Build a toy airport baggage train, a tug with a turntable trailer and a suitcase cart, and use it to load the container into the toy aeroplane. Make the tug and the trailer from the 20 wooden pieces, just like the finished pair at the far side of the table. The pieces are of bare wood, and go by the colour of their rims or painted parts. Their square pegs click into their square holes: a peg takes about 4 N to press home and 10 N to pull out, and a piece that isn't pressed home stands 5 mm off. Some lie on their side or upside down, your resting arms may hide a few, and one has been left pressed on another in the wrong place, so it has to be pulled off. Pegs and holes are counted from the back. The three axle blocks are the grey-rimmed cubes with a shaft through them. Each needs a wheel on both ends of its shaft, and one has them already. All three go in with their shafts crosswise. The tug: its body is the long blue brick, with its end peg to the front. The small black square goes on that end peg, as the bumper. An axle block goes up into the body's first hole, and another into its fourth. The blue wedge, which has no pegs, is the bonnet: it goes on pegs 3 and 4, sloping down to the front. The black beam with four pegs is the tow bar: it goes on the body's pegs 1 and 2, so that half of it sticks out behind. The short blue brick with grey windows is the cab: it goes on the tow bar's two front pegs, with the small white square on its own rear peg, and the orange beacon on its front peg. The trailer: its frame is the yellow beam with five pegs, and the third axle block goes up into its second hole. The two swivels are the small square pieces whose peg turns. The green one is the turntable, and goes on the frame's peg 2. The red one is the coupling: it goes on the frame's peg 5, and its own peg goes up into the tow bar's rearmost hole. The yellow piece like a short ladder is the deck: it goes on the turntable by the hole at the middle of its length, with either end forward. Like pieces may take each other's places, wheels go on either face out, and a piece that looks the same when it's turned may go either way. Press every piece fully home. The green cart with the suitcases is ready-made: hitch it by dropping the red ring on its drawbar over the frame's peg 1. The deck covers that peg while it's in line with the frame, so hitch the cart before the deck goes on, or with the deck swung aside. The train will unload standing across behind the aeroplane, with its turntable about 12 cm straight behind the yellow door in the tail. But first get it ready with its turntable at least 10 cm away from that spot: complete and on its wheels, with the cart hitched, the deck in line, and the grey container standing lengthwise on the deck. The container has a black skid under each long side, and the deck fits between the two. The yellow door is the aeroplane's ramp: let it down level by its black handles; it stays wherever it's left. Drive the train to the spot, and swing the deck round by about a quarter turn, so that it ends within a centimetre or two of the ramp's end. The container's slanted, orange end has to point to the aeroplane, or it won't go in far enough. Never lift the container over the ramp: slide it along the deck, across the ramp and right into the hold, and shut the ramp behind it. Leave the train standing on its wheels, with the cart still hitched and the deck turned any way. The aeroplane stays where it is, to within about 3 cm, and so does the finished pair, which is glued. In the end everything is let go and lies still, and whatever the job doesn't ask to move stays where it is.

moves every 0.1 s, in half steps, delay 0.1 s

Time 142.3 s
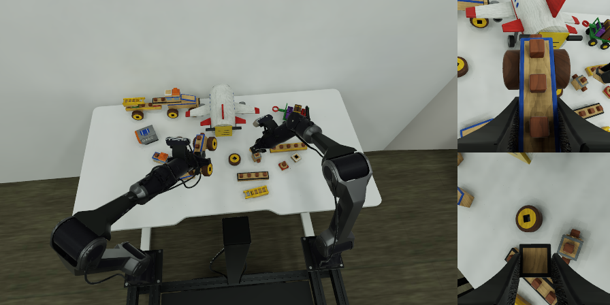C561 R523724378446584505569541559030 L473705364538562569593471476031

R465456422470506520490 L514498493516522499490
R468456430472506519490 L524484496517522493490
R464450438471510522490 L513504487516526499490
R458442444469514525490 L497528478515532509490
